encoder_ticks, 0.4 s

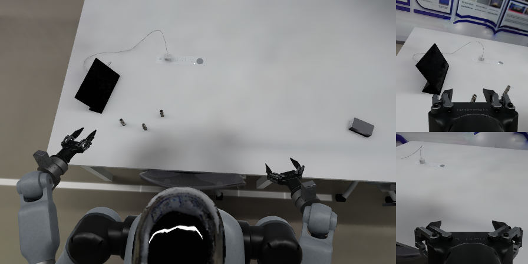R joints -120 72 71 135 21 -32 -38, 304 -338 174, 79 23 -57, 28 -96 0, 102. L joints 113 -59 -76 -111 -46 29 35, 394 439 184, 86 -28 -42, -20 -95 23, 63. Camera 15 -22 1240, 35 1 -94, 5 -100 1
679,2864,2855,3581,2283,1687,1620,102,3331,1379,1189,780,1528,2379,2452,63

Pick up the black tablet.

679,2864,2855,3581,2283,1687,1620,102,3163,1501,1280,1079,1374,2327,2511,62
